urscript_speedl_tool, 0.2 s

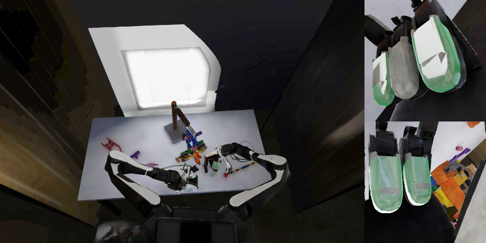R 168 1252 469, -71 18 -68, 42 -67 -62, 49, tips 43 113 76, 49 39 82, 24 79 11, 36 79 -5, 51 78 -21. L 35 1198 454, -8 59 80, 56 69 -45, 15, tips 22 -96 66, 22 -52 69, 16 -78 7, 32 -76 -5, 50 -74 -17. Camera 1306, 0 83 56, 100 0 0

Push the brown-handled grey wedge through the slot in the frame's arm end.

speedl(in_tool([0.000, 0.000, 0.000, 0.00, 0.00, 0.00]), a=5) # right
rq_move(110) # right
set_thumb([0.000, 0.000, 0.000]) # right
set_index([0.000, 0.000, 0.000]) # right
set_middle([0.000, 0.000, 0.000]) # right
set_ring([0.000, 0.000, 0.000]) # right
set_little([0.000, 0.000, 0.000]) # right
speedl(in_tool([-0.011, 0.028, 0.046, 0.43, 0.10, 0.56]), a=5) # left
rq_move(255) # left
set_thumb([0.000, 0.000, 0.000]) # left
set_index([0.000, 0.000, 0.000]) # left
set_middle([0.000, 0.000, 0.000]) # left
set_ring([0.000, 0.000, 0.000]) # left
set_little([0.000, 0.000, 0.000]) # left
